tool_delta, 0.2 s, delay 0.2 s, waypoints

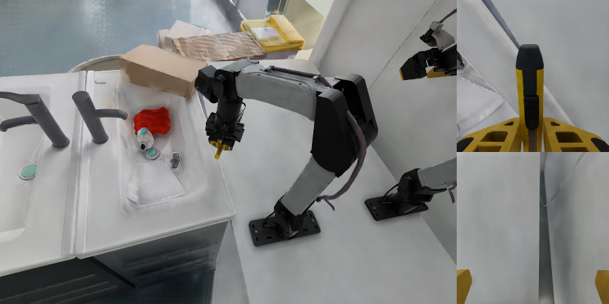R 598 359 590, -8 90 43, 97 -2 22, 94. L 40 543 424, -3 100 2, 95 3 -30, 13. Camera 652, 9 80 59, 99 -11 0

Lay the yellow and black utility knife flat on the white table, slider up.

R500500500 L616631539495498491487
